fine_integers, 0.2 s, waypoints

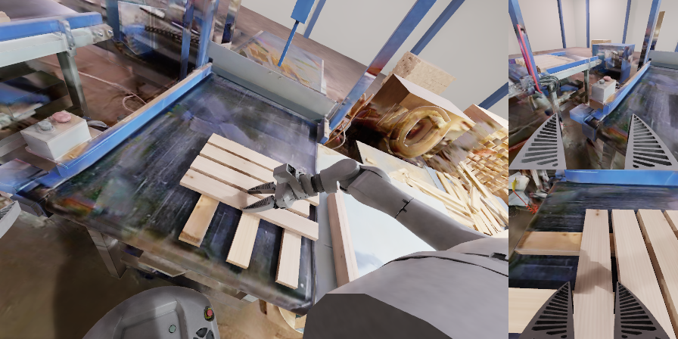R 385 -333 33, 34 51 -79, 83 -56 0, 74. L 350 253 194, 93 -2 -38, -2 -100 0, 119. Base. Head -29 51. Camera 68 -4 613, 54 -48 -69, -35 -87 33
38496,-33306,3260,-23932,-12748,-8239,7385,34998,25266,19427,25955,-235,17451,11893,0,0,0,-5003,8864

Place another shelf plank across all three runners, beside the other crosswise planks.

38894,-33357,5159,-23872,-12901,-8351,8378,34991,25265,19420,25954,-234,17449,11893,-3,1,-1,-5003,8844
